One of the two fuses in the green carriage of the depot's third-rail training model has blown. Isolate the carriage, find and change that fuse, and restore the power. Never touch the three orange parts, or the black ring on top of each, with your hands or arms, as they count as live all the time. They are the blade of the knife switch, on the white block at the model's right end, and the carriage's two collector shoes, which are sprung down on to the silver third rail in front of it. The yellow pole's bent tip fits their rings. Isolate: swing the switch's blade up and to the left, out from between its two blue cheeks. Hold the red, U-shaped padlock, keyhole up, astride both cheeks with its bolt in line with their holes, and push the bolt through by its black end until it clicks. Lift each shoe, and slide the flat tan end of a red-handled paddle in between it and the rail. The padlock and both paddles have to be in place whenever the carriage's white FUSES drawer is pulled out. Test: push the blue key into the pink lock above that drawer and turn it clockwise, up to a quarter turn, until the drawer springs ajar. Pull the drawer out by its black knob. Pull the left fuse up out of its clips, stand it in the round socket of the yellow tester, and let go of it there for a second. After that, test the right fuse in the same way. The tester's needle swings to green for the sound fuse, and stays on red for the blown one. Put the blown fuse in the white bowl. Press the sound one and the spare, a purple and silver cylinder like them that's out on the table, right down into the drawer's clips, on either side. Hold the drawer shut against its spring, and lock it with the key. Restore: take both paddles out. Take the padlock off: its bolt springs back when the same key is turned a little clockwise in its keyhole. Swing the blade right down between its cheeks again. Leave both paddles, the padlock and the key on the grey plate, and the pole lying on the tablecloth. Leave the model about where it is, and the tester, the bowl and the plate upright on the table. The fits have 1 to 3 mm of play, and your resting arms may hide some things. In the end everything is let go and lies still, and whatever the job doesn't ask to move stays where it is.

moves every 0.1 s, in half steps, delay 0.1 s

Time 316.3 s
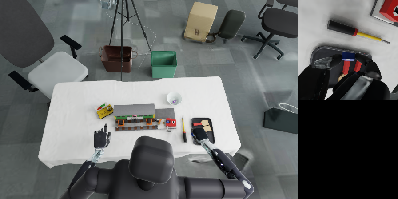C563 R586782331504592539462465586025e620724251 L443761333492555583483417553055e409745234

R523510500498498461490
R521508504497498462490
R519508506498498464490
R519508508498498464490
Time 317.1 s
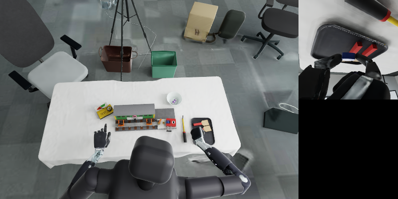C563 R596787333554577535448497585025e619728257 L443761333492555583483417553055e409745234

R502526503500498493490
R501522502
R501518502
R503516500500500497490
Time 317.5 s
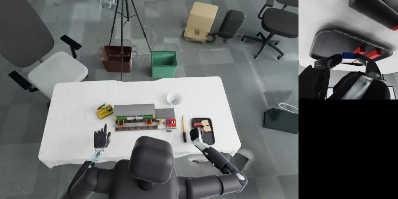C563 R596791333556575536447499585025e618731259 L443761333492555583483417553055e409745234

R503512500
R500512500
R500512500
R500514500
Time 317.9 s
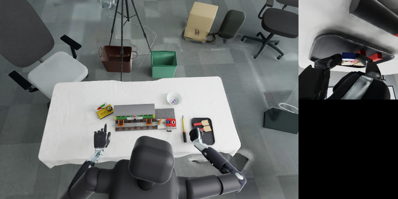C563 R596794333556574536447500585025e618733259 L443761333492555583483417553055e409745234

R503510500
R503504500500500500518
R500502500500500500518
R500502500500500500512
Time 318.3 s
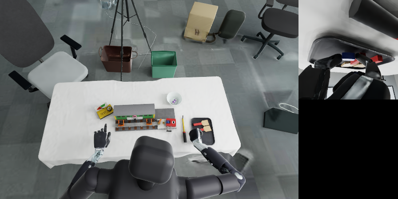C563 R596795334556574536447500585028e618733260 L443761333492555583483417553055e409745234

hold
hold
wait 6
R497466502498502504500
R494432505498504507500
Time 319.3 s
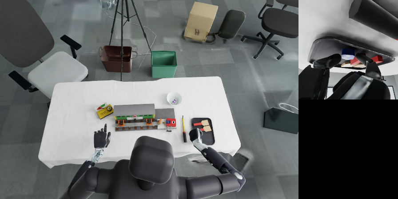C563 R596794333556576534448500585029e618733260 L443761333492555583483417553055e409745234

R485438516497506520540
R476466521493510530540
R473484523491512534521
R473492523491512534507
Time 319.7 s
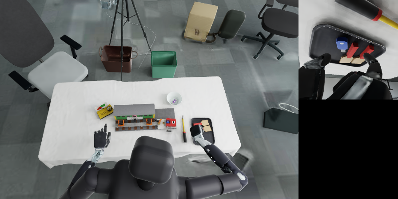C563 R592785336542587527454495589067e618731261 L443761333492555583483417553055e409745234

R473494523491512534505
R473492523491512534500
R473492523491512534500
R473494523491512534500e493510520
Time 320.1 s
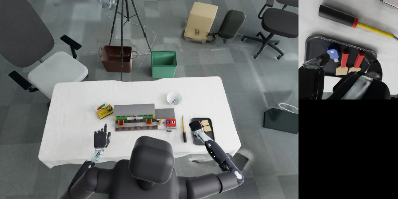C563 R587784340523596518463491592068e616735263 L443761333492555583483417553055e409745234

R473494523491512534500e491508522
R475494524491512534500
R473494523492512536500
R471494522491512534500
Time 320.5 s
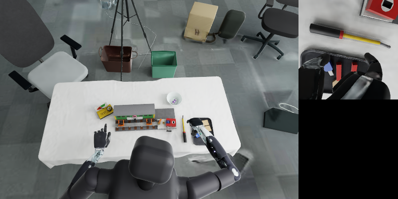C563 R581784345498599510474490596068e614738267 L443761333492555583483417553055e409745234

R471494522491510534500
R473494523492510536500e489510521
R473496523489512536500e489508521
R474494522490512533500
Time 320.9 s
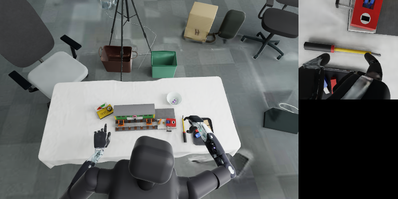C563 R574783350469595503486492599068e611743271 L443761333492555583483417553055e409745234

R482496513496506521500
R487496512496506518500
R482496513494508522500
R482496513494508522500e495500514
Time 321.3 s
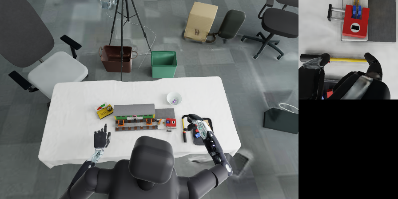C563 R570783352454589502493495600069e609745273 L443761333492555583483417553055e409745234

R490498507497504512500e501490512
R496498508498502507500
R493496508496504511500
R490496507497504512500
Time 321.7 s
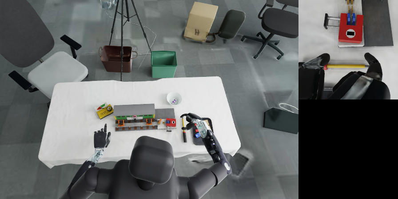C563 R568783354446584501497497600069e608746275 L443761333492555583483417553055e409745234

R490496507497504512500
R489498508497504512500
R490498507496504511500e499496508
R495498504498502507500e502490506
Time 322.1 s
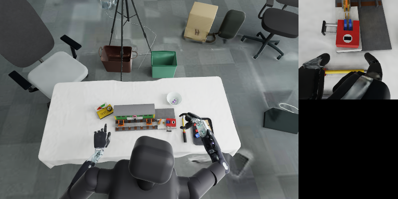C563 R566782355438579500500500600069e607747276 L443761333492555583483417553055e409745234

hold
hold
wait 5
R484512499
R472520499
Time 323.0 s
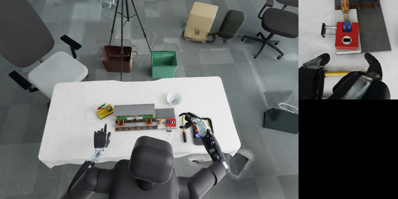C563 R566783356438579500500500600069e607747277 L443761333492555583483417553055e409745234

R468524497
R482514496
R485510496
R483512498
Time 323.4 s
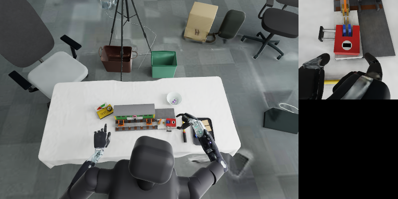C563 R561786355438579500500500600069e605749277 L443761333492555583483417553055e409745234

R480512497
R486508498
R489508498
R489508498
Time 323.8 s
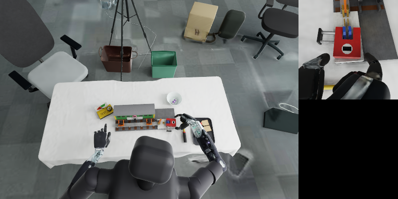C563 R559788355438579500500500600069e604750278 L443761333492555583483417553055e409745234

R489508498
R489508498
R490508497
R494506499500500500479
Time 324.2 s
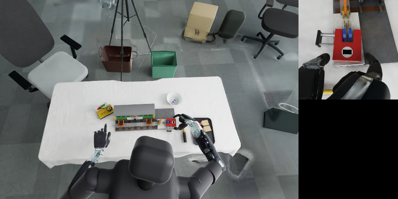C563 R557789355438579500500499600069e603751278 L443761333492555583483417553055e409745234

R497502500500500500479
R499502498500500500490
hold
hold
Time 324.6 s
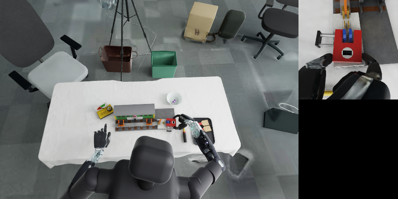C563 R556789355438578501500499600055e603751278 L443761333492555583483417553056e409745234

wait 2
R500500500500500500460
R500500500499500498460
R499500498499500498460
R500500500500498500460
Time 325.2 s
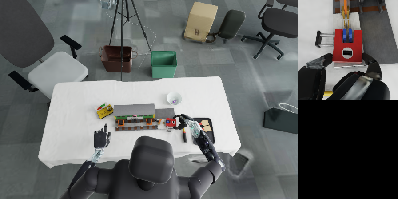C563 R556789355438579501500499600055e603751278 L443761333492555583483417553056e409745234

R500500500500498500460
hold
hold
hold
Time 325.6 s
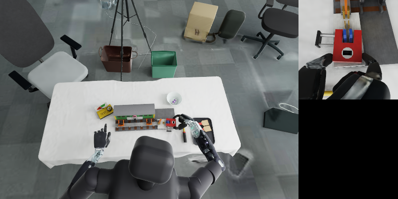C563 R556789355438579500499499600055e603751278 L443761333492555583483417553056e409745234

hold
R516496501
R528490501
R537484502
R537482502
R544468502501504502490
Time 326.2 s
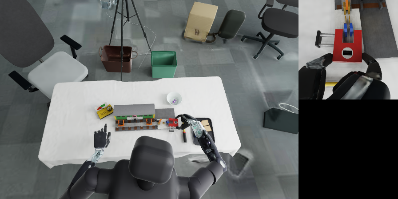C563 R562787355439579499499500600055e606748276 L443761333492555583483417553056e409745234

R550456500501506502490
R556468485503518500490
R561486471502530499490
R540498477500520500490
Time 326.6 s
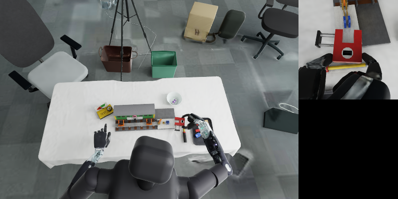C563 R574782352439579508512500599055e610744271 L443761333492555583483417553056e409745234

R539500475500522500490
R550500467503532500490
R541502474502522499490
R538504474500522500490
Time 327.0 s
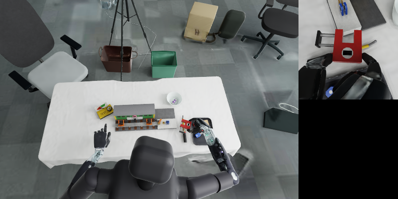C563 R582783347441579517527499596055e614742262 L443761333492555583483417553056e409745234

R550500470501532502490
R538502474500522500490
R538502474500522500490
R551500469500532500490
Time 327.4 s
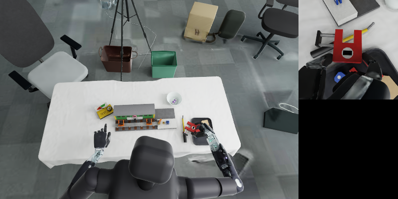C563 R591783342445578529546499589055e616738253 L443761333492555583483417553056e409745234

R538502474499522498490
R535504473500520500490
R550502470503530500490
R539502475500522500490
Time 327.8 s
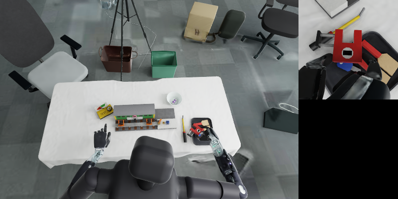C563 R601784335453579540564499577055e617735245 L443761333492555583483417553056e409745234

R536502475500522500490
R550500470500532500490
R536504475500522500490
R529502478500518500490
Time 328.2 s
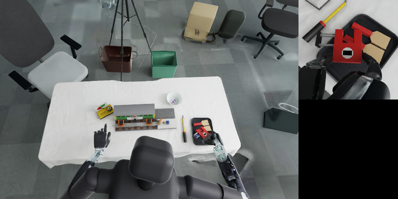C563 R609786330460579546576500565055e617733239 L443761333492555583483417553056e409745234

R533500480503522500490
R534502479500520500490e489510473
R524500485500514500490
R512506493503510500490
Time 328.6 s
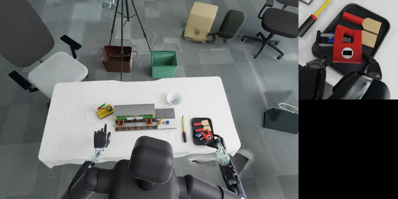C563 R615786326467579551584500555055e616734234 L443761333492555583483417553056e409745234

R506512495503506500490
R506514495500504500490
R507510500
R506508501502504499490
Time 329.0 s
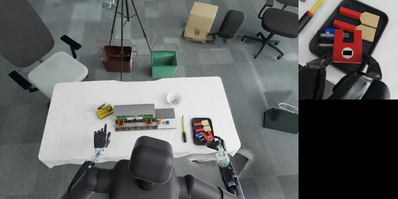C563 R616789325468579552585500552055e615736233 L443761333492555583483417553056e409745234

R506508501
R504510499
R504508499503504500490
R503502500
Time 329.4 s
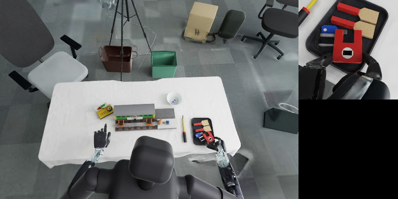C563 R617791324470579553586500550055e614737233 L443761333492555583483417553056e409745234

hold
R502498503
R502496503
R500496503
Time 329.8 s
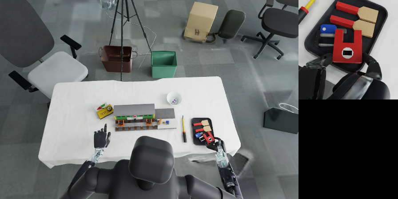C563 R617792324470579553587500549055e614738233 L443761333492555583483417553056e409745234

hold
hold
hold
R500504500500498500490
R500510500500496500490
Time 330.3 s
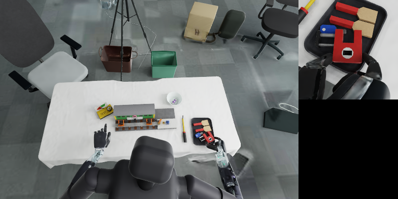C563 R617791325470578554587499550055e614738233 L443761333492555583483417553056e409745234

R500516500500496500490
R500514500
R502514499
R502514499500498500490
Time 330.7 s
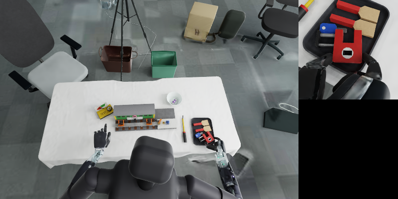C563 R617794325469578554586499551055e614739234 L443761333492555583483417553056e409745234

R500510500
R502506499500500500518
R503504498498500501518
R502504496497500500512
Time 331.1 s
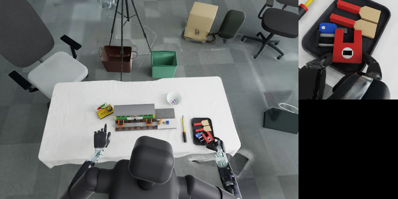C563 R617795325468578554585499552058e613740234 L443761333492555583483417553056e409745234

R502504496499500498505
R502502499
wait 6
R499466498503498498500
R495432496505496494500
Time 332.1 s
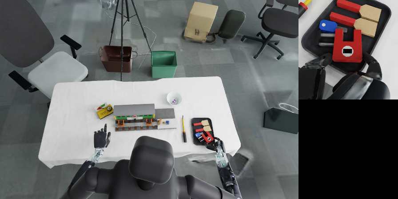C563 R617794325468578554585498552059e614739234 L443761333492555583483417553056e409745234

R487442492514490485482
R479470486521484479482
R477486483523482477492
R477492483522482476500
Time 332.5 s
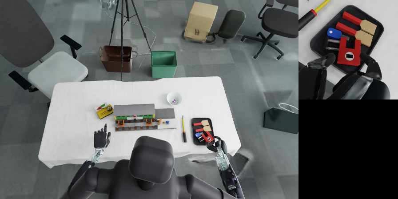C563 R614784323474574562578478559049e614733229 L443761333492555583483417553056e409745234

R477496483522482476500
R475496484523482477500
R476496485521482479500
R475496487520482477500
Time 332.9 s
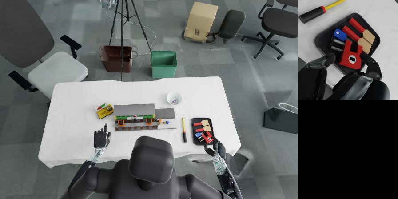C563 R610783320478567571563454563049e613732226 L443761333492555583483417553056e409745234

R475496487521482474500
R474496489519484473500
R476496491517484472500
R475496494517484472500
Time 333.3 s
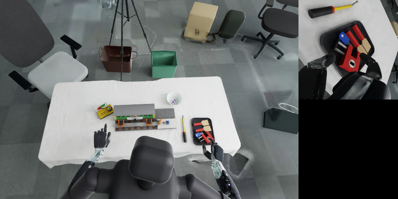C563 R606782318482561577545436562049e613732224 L443761333492555583483417553056e409745234

R474498495515484471500e492512493
R475498497514484469500e490516490
R476496498515486471500
R476496501514488469500
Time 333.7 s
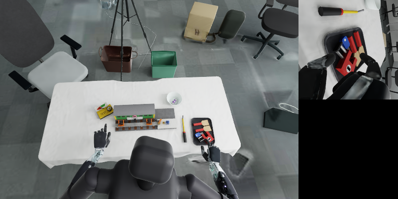C563 R601782317487556582521421558049e612733223 L443761333492555583483417553056e409745234

R476498501513488468500
R474496502513486468500e491518494
R475498504513488468500e488522491
R478498504513490468500
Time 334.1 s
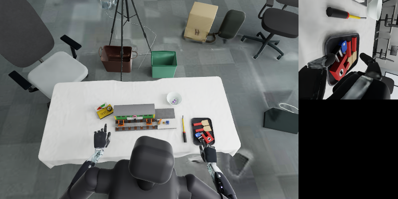C563 R596782317493550586491414550049e611735224 L443761333492555583483417553056e409745234

R476498505512488466500
R475496507512490466500
R475498507510490467500e496514501
R475498507510488467500e493516500
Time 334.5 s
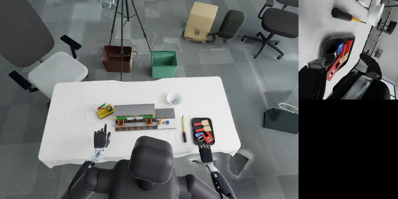C563 R592782318499544590464416541049e611736225 L443761333492555583483417553056e409745234

R477498510510490467500
R476500511509490466500
R476500511508488464500
R476500511507486467500
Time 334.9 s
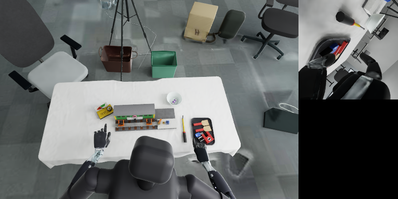C563 R587782319503538592440427532048e612737227 L443761333492555583483417553056e409745234

R477500513506486465500
R478502514503486465500
R478502514503484465500
R478500517502484466500
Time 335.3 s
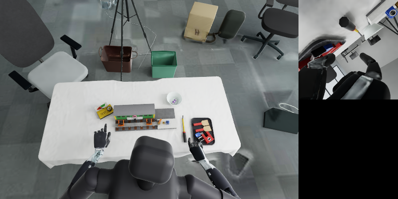C563 R583783322502535594419445522048e614736233 L443761333492555583483417553056e409745234

R479502519500484467500
R479504521500484467500
R483506523496484465500
R484506525495484466500
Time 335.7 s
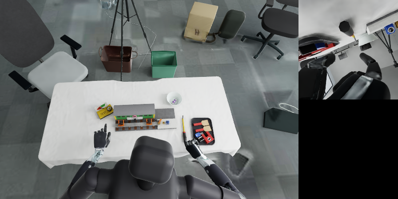C563 R579785326500537593406468512048e616736238 L443761333492555583483417553056e409745234

R487506525494484469500
R488506524493488475500
R491504522494490479500
R493502518494492485500
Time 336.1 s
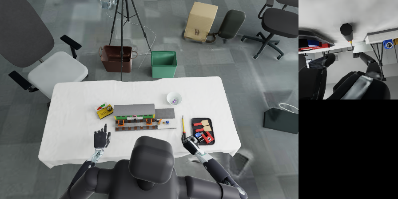C563 R576786330498541591401488504048e617736244 L443761333492555583483417553056e409745234

R495502514496494488500
R497502512497494490500
R496504511494496489500
R494504512494496489500
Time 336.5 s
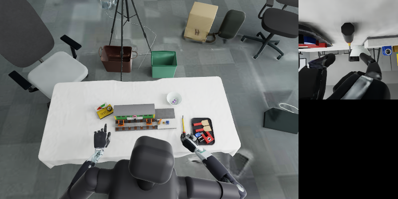C563 R575787332499545589400497500048e617737247 L443761333492555583483417553056e409745234

R496502511497496492500
R498500507
hold
hold
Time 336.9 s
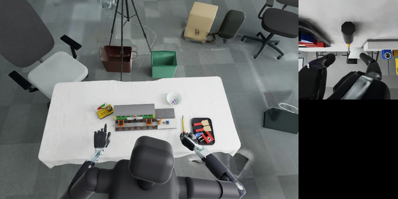C563 R575787334498547588400501498048e616738249 L443761333492555583483417553056e409745234

hold
R501520504
R500538510
R498536507
R498526504
